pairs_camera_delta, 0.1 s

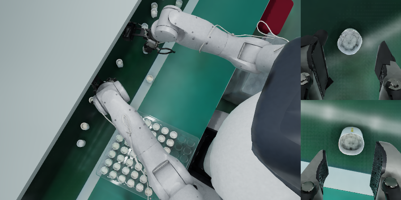R -16 -236 1002, -33 8 94, 27 -95 17, 44. L -192 -69 970, -28 -26 92, 83 -55 10, 44. Camera 1011, 0 -18 -98

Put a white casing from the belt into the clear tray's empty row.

R: position x=-3 y=-1 z=+12 grip=-1 | L: position x=-10 y=+10 z=-6 rotation rx=+0.0 ry=-0.2 rz=-0.1 grip=-1
